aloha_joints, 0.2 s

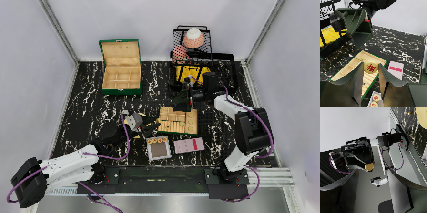R joints 14 96 58 0 -78 61, 275 -59 213, -8 99 -13, -13 -14 -98, 51. L joints -52 52 19 40 12 -2, 183 20 233, 45 -89 11, -89 -46 -1, 25. Camera -163 -6 950, 51 1 -86, 0 -100 -1
[-0.902, 0.915, 0.329, 0.700, 0.205, -0.028, 0.29, 0.246, 1.676, 1.004, 0.007, -1.364, 1.058, 0.61]

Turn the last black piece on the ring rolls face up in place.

[-1.104, 0.941, 0.471, -0.017, -0.005, 0.276, 0.17, 0.325, 1.689, 1.343, -0.685, -0.907, 0.410, 0.48]
